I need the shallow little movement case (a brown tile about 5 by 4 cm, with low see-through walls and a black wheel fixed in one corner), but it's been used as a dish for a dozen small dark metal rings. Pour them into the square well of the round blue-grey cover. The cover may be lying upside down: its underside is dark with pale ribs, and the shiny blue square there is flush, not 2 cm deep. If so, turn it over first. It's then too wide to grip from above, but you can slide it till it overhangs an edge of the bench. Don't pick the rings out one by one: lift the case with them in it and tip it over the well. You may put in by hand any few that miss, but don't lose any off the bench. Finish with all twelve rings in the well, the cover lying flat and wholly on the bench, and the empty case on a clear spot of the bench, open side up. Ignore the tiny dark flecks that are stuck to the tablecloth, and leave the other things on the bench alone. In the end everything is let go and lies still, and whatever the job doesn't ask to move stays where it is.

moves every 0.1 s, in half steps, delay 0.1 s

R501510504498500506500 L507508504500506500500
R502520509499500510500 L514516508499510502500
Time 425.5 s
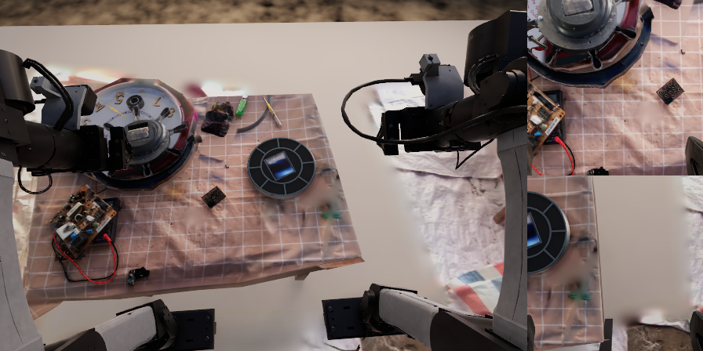C561 R564604324494589545600503507098 L428604318499589546600498505098

R501546517495500524493 L532536518497524503500
R500564527494500536493 L546548526497536503500
R498574535495498544493 L552556534496544505500
R494576542498496549500 L555558539498546506500
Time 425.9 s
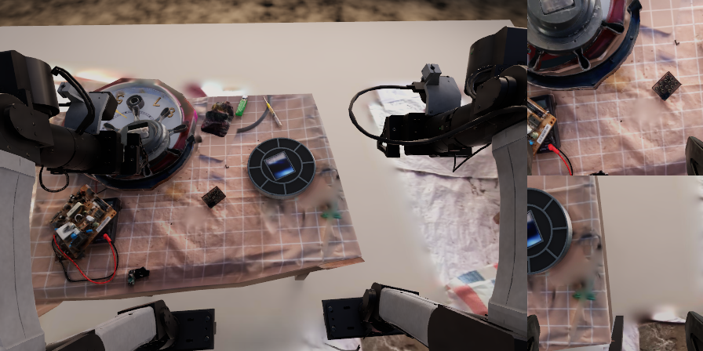C561 R566611326486590541599513504091 L433611321504591542600499494098

R489554536503494540500 L544542534501538504500
R487548536505494541500 L544544534501538502500
R487550538506494543500 L547546537501542502500
R491544531503496538500 L543540531499536502500
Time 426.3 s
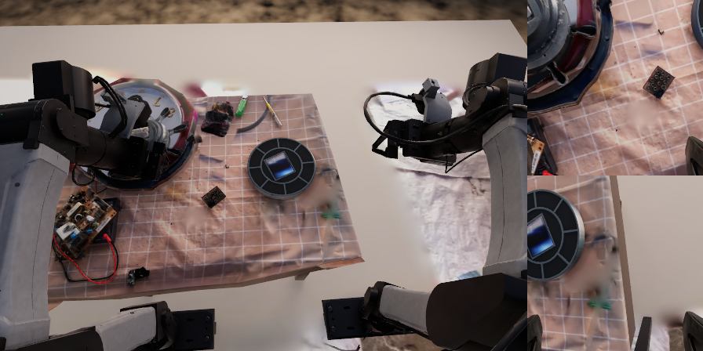C561 R566623330469587538595533502089 L440619325509592539597501474098

R490554533500496542493 L549548533498540501500
R490554535502496544493 L551550534499542502500
R490544528503496540500 L545542526499536502500
R490552528502496542500 L548548527498538501500
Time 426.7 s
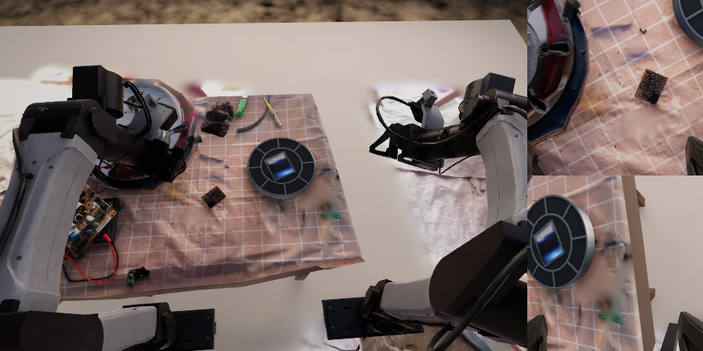C561 R567633335454581536587549500082 L447627330515593535590502456098

R489552530503498547500 L552550530498542501500
R491544524503498540500 L546544526498536501500
R491550524500498544495 L549552525496540501500
R490550528501498546495 L551554525496542501500
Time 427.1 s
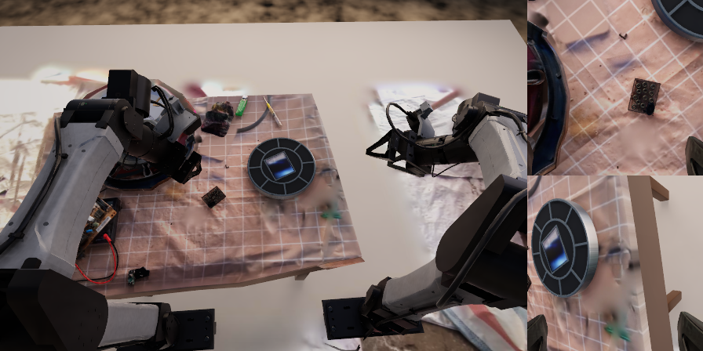C561 R567643339441573534577564497081 L453635334519594530581502441098

R489540524502498542500 L546546522498536501500
R489548524500500544500 L550552521496540501500
R488548526501502546500 L551552524496542501500
R489538522502502542500 L544546519496536499500
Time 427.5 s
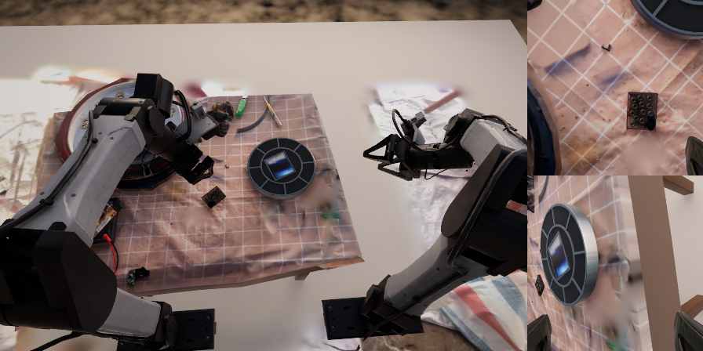C561 R567654343429562533565576496078 L460643338522595524568502427098

R491544524502502544500 L550548523496540499500
R491542529503502547500 L554542529498542499500
R493528529505502541500 L548532527501538498500
R492532527502504542500 L550540527498540499500
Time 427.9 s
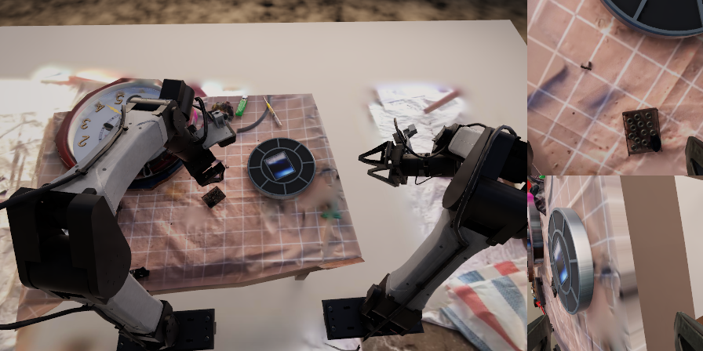C561 R566665346419549531550586493078 L467653341524596515554500416098

R491524524502504542500 L547538524498540499500
R491520522501506540500 L545534524498536499500
R492512514498506535500 L543534517497534497500
R490498505498504529500 L536528511497530497500
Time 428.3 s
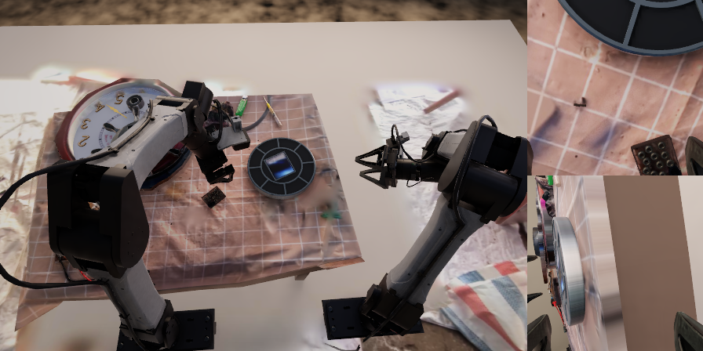C561 R565673349412537531537593492078 L473660345524597510538500408098

R493488508500504523500 L532522512497526497500
R494488507498504520500 L529518509497522497500
R493492502496504520500 L528514504497520497500
R494492500494504519500 L523512500497516497500
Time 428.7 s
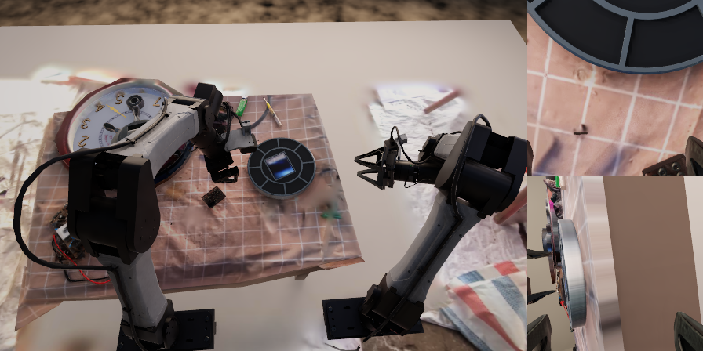C561 R565674350411532531532594494078 L476664347524597507528500404098

R494492500493504517500 L521510500495514496500
R494488500494504515500 L521512500495512496500
R494488500494504515500 L520512502495512496500
R494488500494504515500 L520512497495512496500
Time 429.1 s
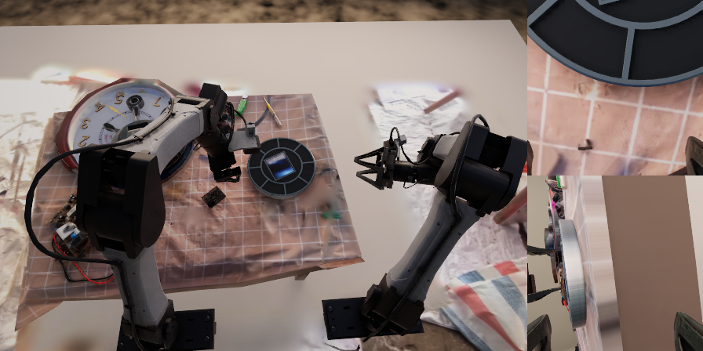C561 R565675350410531531530595494078 L478667349524597506522501402098

R496488499494504515500 L518508497495510496500
R494488498494504515500 L514502496495508496500
R494490498494504515500 L512500495495506496500
R494490498494504513500 L512500495495504496500
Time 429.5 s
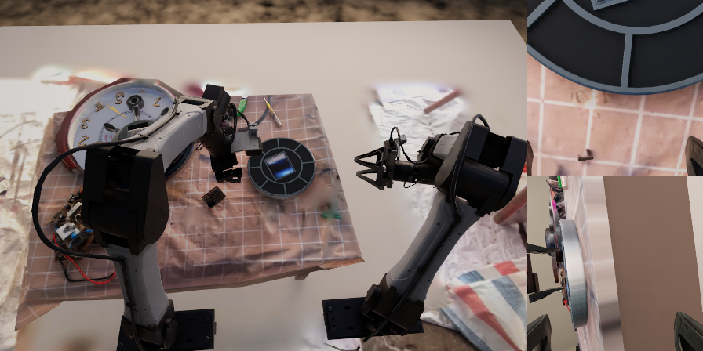C561 R565675351410530531530595494078 L479668349524597505519501402098

R494490498494504513500 L511500493493504496500
R494490498494504513500 L511500493493504496500
R494490498494504513500 L511500493493504496500
R494490498494504513500 L510502488493504496500
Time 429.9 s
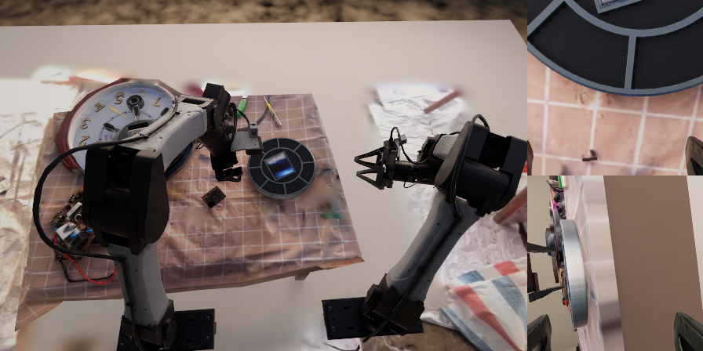C561 R565674351410530531530595494078 L479668350524597506518501402098

R494492498494504513500 L510502488493504496500
R496494499495504509500 L510502488493502496500
R500496500498502506500 L510502488493502496500
R500496500 L510502488493502496500
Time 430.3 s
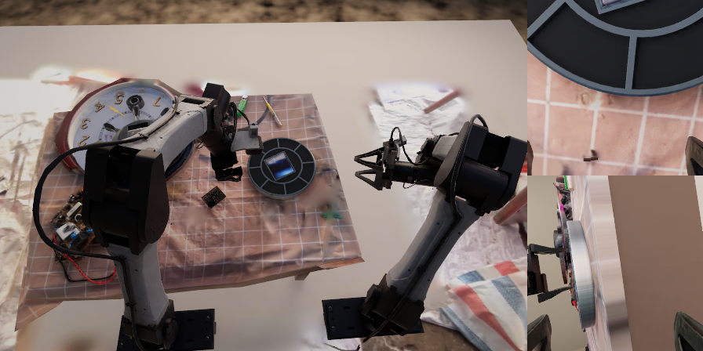C561 R564674350409527532525596491078 L479668350524597506518501402098

L510502488493502496500
L510502488493502496500
L508502488493502496500
L505502491494502498500
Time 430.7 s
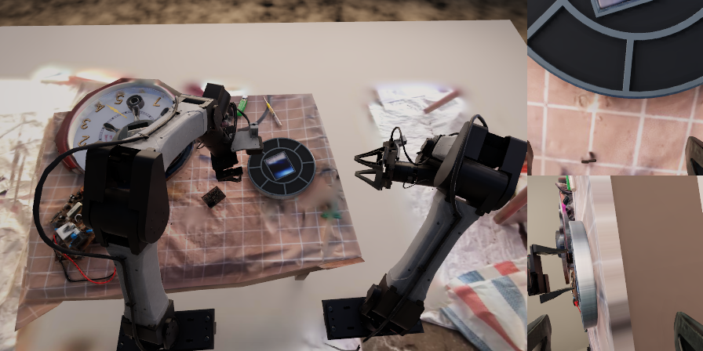C561 R564673350409526532524597491078 L480668349525597505518500402098

L504502495
hold
hold
hold
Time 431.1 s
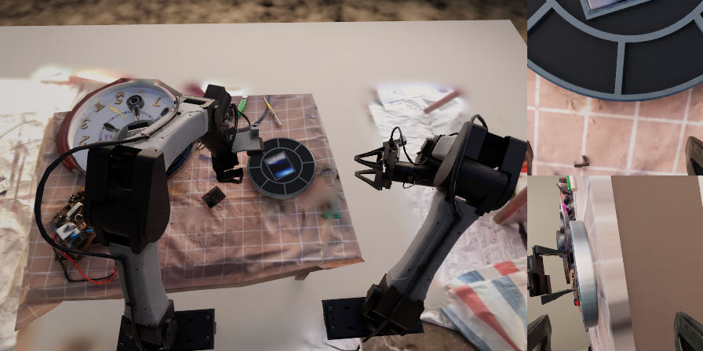C561 R564673350409525532524597491078 L480668348526597503518499402098

hold
hold
hold
hold
L506506493499498502500
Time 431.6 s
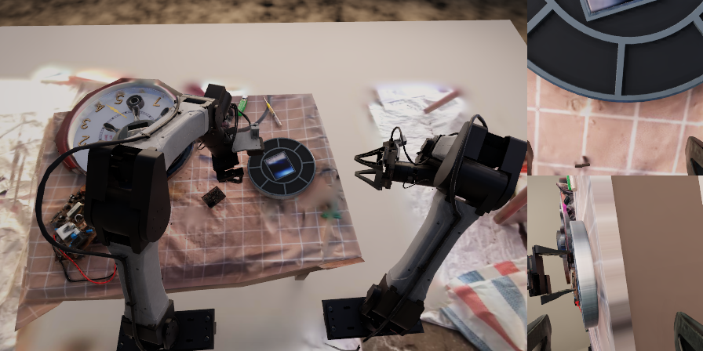C561 R564673350409525532524597491078 L481668349526597503517498402098

L513510491499496504500
L530520484498492508500
L541528481496488513500
L551530488496486513500
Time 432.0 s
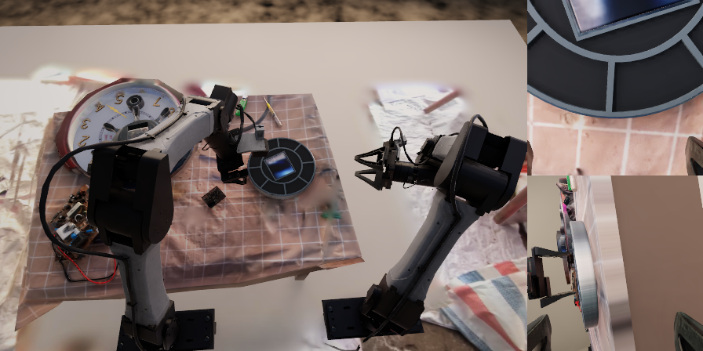C561 R564673350409525532524597491078 L485668347525597502517498401098

L557530498498486514500
L562518516501486511500
L570514523500488506500
L554508522501490504500
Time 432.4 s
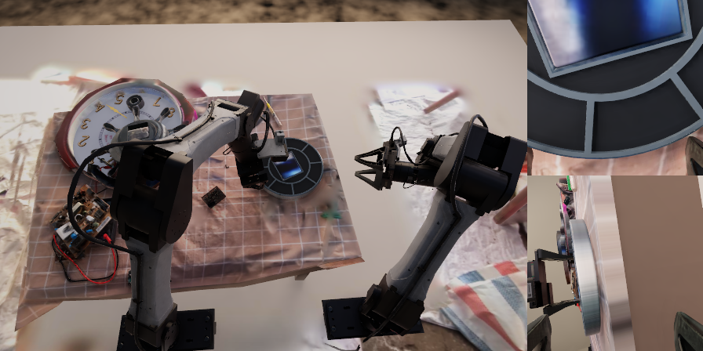C561 R564673350409525532524597491078 L496672346521598500519496402098

L554504522503490505500
L554502520501490504500
L547502518501490504500
L555502518501492504500
